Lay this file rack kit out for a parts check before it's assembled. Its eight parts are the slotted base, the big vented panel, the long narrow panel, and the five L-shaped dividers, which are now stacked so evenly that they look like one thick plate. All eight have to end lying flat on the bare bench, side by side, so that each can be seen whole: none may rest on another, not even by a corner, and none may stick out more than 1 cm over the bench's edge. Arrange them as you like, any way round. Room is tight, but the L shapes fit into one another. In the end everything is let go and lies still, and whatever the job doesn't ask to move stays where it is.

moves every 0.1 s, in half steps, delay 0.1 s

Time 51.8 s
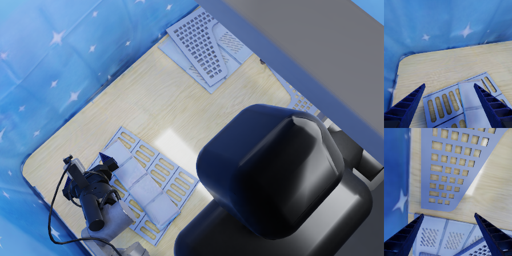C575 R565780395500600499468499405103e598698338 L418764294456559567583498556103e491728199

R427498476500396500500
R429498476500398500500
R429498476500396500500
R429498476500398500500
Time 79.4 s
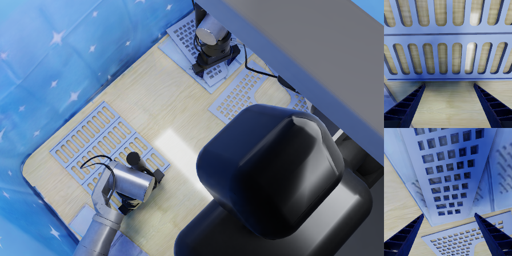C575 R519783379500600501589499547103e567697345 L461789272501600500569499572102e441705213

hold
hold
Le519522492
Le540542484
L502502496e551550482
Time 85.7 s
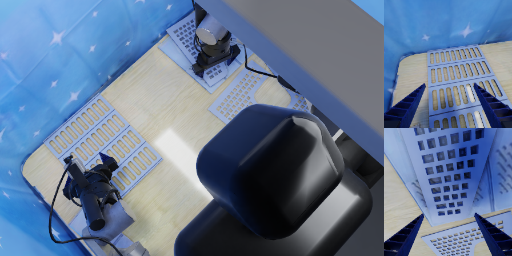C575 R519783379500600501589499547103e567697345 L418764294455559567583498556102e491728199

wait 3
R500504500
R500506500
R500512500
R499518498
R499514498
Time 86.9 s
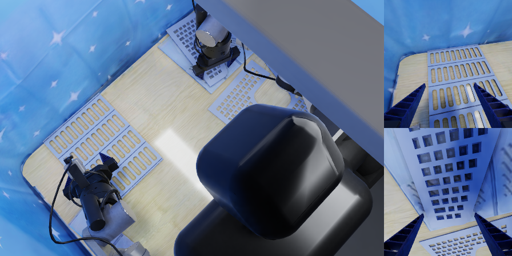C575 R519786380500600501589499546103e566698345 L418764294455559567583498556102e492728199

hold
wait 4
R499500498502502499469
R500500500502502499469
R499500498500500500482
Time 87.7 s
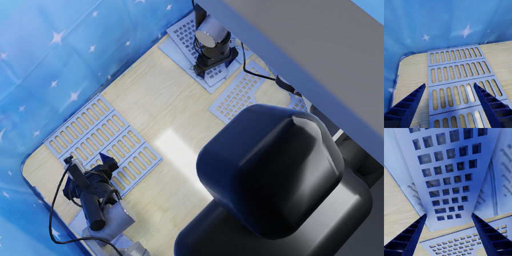C575 R519786380500600501589499546092e566698345 L418764294455559567583498556102e492728199

R502500499500500500481
R502500499500500500481
R502494499
R500490500
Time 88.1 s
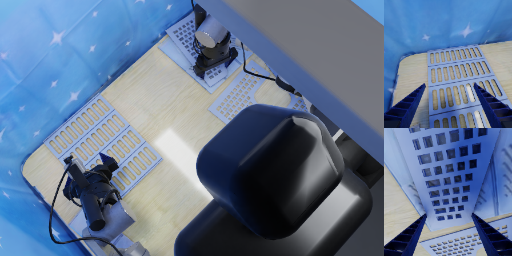C575 R519786379500600501589499546092e566698345 L418764294455559567583498556102e492728199

R500474503
R500460503
R498468504
R497482502
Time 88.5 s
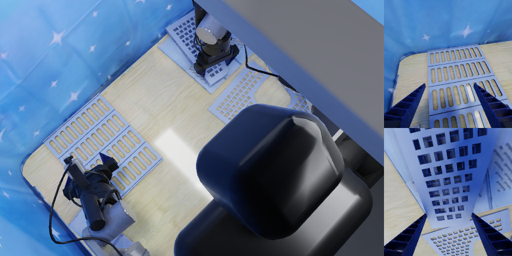C575 R519780379501600501589499546092e568697346 L418764294455559567583498556102e492728199

R498492501
R500496503
R498496501
hold
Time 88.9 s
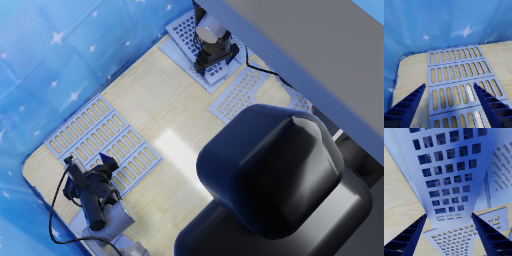C575 R519780379501600501589499546092e568696346 L418764294455559567583498556102e492728199

hold
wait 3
R501500492500498500490
R505500482500494500490
R510500441500476500490
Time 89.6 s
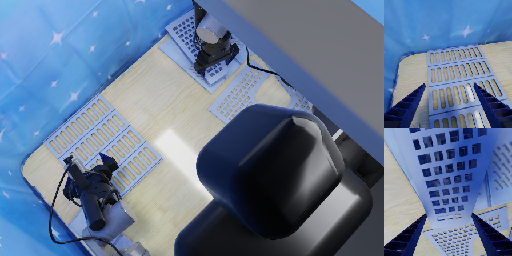C575 R519779378500600501588499548092e571697345 L418764294455559567583498556102e492728199

R516502405500462500490
R521504373499450498490
R525502362499444498490
R521502363500442500490
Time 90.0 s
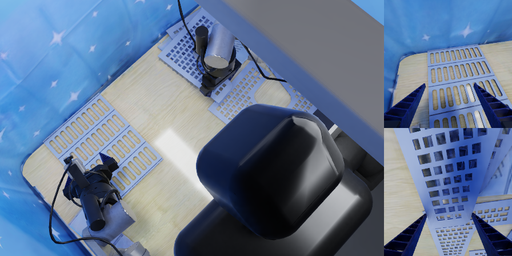C575 R523779354500600501568499574092e581700343 L418764294455559567583498556102e492728199

R518502370500442500490
R511504377497440500490e510500498
R510506385497440500490e496500501
R502506396500440500490
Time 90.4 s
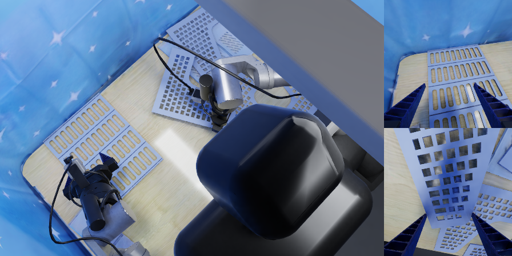C575 R526780330500600501531499595092e584702340 L418764294455559567583498556102e492728199

R496508397500440500490
R489508400498440501490
R486508404497442500490
R480506409499442498490e428512495
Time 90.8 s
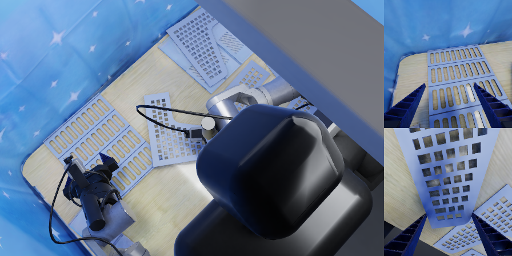C575 R525782312500600501494499600092e578706338 L418764294455559567583498556102e492728199

R474506411500442500490e418508494
R468508413501440502490
R467508411500442500490
R465508415500446500490
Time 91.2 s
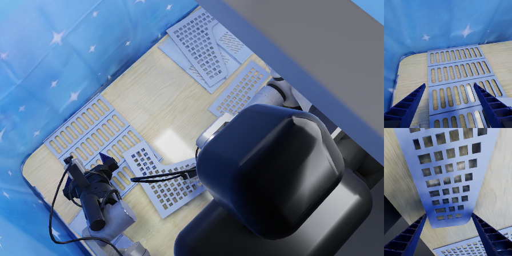C575 R520783293499600501453499588092e563709335 L418764294455559567583498556102e492728199

R462506422502448499490e401494467
R474510442502462499490e419486479
R482512464501476502490
R496516481502488499490
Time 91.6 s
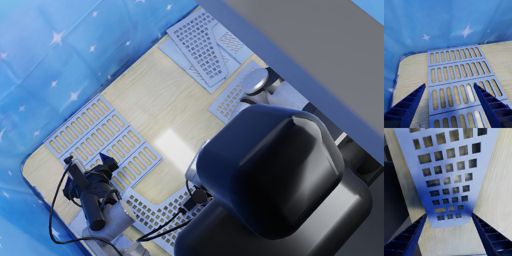C575 R513785278499600500427499568092e546709328 L418764294455559567583498556102e492728199

R499518491
R502518499e485488506
R502516499e483484507
R500508503
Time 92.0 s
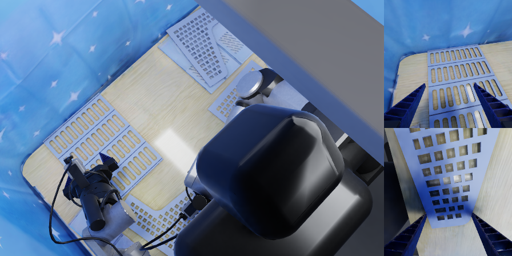C575 R513788277499600500426499567092e544709327 L418764294455559567583498556102e492728199

R500504500
hold
hold
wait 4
R500502500500500500514
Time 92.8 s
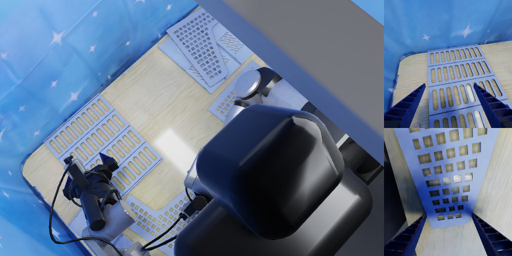C575 R513789277499600501426499567092e543708327 L418764294455559567583498556102e492728199

R500502500500500500512
R500500500500500500510
R500498500
R500484500e485482510
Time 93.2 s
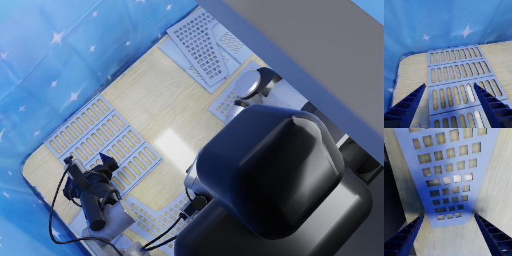C575 R513789277499600501426499567103e543707328 L418764294455559567583498556102e492728199

R500470503e479474515
R492478530501510502500
R491488553500522500500
R493488588500542500500
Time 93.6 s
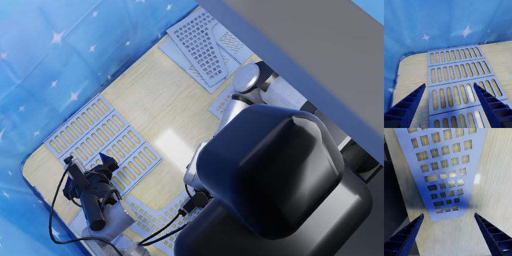C575 R513785280500600501429499570103e543704332 L418764294455559567583498556102e492728199

R498484612500558503500
R504482627501568502500
R508480629500572500500
R507486632498572501500
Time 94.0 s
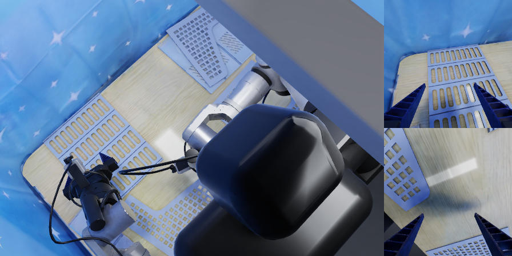C575 R513782304500600501465499594103e556698343 L418764294455559567583498556102e492728199

R507492635501572502500
R510496632501572502500
R512498628500572500500
R514500632502572499500
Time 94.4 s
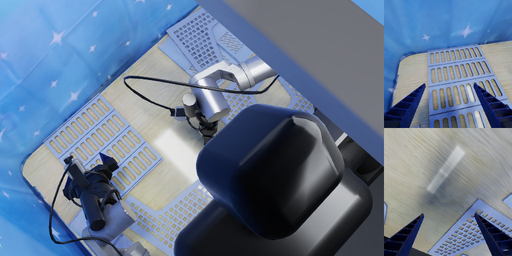C575 R515780334500600501523499597103e570690350 L418764294455559567583498556102e492728199

R514500632501572502500
R516500633500572500500
R513500637502572499500e499502498
R508502629503568500500e485508496
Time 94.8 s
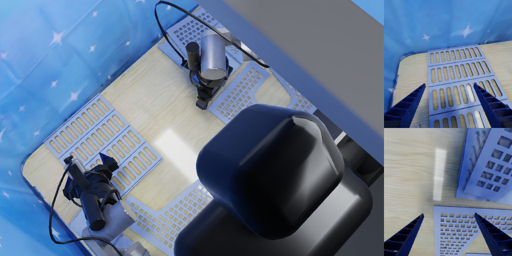C575 R518780362501600501568499573103e573688351 L418764294455559567583498556102e492728199

R509508614500564500500
R506514579500542500500
R501516550501524502500
R499514520498512501500
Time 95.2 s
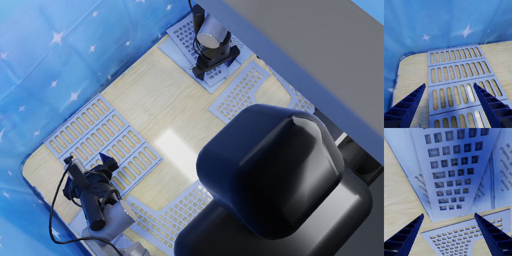C575 R519783379501600501588499548103e568689350 L418764294455559567583498556102e492728199

R500506507
R498502501
hold
hold
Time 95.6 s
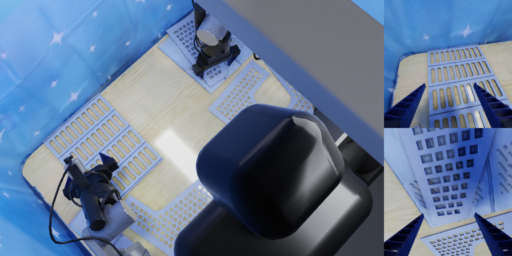C575 R519784379501600501589499546103e567690350 L418764294455559567583498556102e492728199

hold
R497502500
R497504500
R500512500
R501518502
R502514499
